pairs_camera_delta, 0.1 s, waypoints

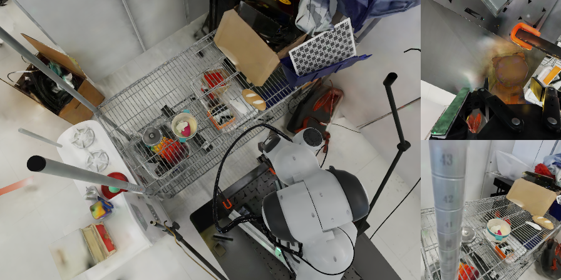R 343 79 1254, 0 26 97, -90 -43 11, 70. Camera 1271, 0 -23 -97

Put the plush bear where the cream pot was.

position x=+2 y=+0 z=+13 rotation rx=-0.3 ry=+0.8 rz=+0.4 grip=-1
